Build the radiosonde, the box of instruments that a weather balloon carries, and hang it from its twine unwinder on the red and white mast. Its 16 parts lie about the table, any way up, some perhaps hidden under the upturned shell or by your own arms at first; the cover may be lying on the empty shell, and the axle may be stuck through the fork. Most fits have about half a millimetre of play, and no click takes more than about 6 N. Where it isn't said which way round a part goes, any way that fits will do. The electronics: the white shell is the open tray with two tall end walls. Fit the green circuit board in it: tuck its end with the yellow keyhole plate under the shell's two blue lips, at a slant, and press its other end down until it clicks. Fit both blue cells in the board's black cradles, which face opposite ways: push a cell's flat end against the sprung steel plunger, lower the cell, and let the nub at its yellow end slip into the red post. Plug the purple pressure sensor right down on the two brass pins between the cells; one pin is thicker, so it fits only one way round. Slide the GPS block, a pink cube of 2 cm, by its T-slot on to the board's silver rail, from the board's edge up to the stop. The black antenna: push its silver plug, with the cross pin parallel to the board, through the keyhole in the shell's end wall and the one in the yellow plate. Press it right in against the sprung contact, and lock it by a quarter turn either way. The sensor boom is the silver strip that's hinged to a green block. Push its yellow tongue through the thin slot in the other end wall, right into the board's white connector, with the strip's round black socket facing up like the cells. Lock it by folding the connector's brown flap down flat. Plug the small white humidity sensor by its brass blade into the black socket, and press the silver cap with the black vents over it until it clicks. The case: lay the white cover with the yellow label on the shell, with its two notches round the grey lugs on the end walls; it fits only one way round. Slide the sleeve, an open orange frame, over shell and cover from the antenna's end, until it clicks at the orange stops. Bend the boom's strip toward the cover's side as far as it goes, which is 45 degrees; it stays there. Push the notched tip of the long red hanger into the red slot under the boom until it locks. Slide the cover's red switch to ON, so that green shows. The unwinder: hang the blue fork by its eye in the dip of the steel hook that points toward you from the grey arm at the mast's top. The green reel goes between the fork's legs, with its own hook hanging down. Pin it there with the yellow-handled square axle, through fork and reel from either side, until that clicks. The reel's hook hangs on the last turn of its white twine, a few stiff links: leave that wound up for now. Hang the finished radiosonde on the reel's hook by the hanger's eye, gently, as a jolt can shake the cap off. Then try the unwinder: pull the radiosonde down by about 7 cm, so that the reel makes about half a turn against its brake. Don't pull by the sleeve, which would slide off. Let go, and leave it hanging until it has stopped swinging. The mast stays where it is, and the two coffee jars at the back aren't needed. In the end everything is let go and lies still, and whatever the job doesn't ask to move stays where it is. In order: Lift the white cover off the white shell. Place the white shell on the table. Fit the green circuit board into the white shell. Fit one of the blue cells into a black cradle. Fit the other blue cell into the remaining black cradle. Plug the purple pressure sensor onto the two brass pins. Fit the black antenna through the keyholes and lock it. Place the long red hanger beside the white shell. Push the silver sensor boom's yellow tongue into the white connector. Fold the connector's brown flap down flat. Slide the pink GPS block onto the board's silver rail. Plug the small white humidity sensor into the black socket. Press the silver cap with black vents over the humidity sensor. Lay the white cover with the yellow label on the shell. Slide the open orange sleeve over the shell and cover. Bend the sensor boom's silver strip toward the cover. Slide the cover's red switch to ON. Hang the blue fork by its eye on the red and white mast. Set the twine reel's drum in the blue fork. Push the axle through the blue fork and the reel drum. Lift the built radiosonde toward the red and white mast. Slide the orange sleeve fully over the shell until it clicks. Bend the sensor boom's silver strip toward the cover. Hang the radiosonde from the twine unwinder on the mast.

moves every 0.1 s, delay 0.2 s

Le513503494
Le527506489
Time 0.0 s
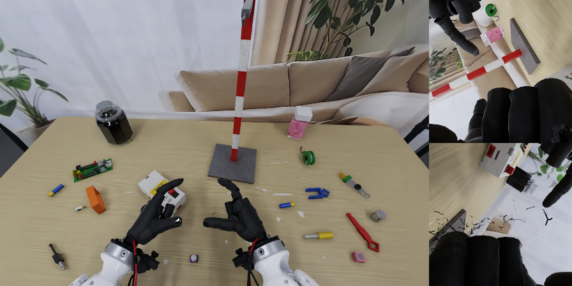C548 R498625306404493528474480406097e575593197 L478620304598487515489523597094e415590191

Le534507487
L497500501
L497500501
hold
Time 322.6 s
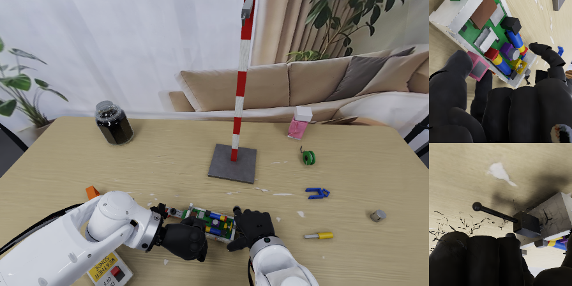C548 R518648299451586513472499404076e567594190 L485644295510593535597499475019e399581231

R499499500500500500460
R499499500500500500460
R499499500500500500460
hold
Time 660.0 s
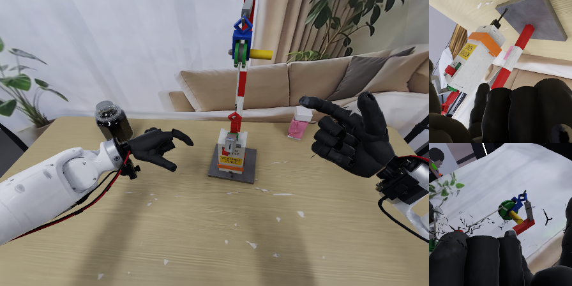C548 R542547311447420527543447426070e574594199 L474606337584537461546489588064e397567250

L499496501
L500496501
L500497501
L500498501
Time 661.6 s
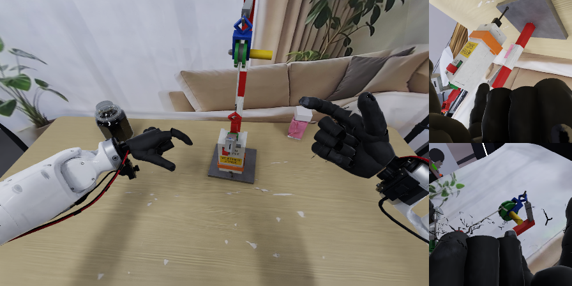C548 R542547311447420527543447427070e574594199 L474605336585537461546488588064e397567250

hold
hold
hold
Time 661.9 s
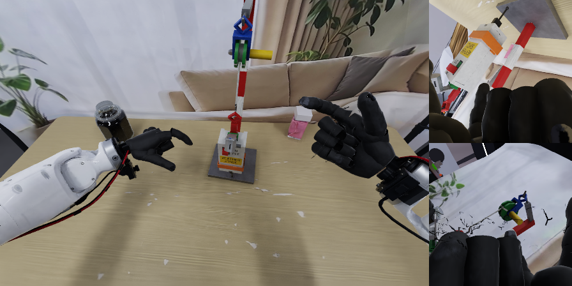C548 R542547311447420527543447427070e574594199 L474605336585537461546488588064e397567250

hold
hold
hold
hold
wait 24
done
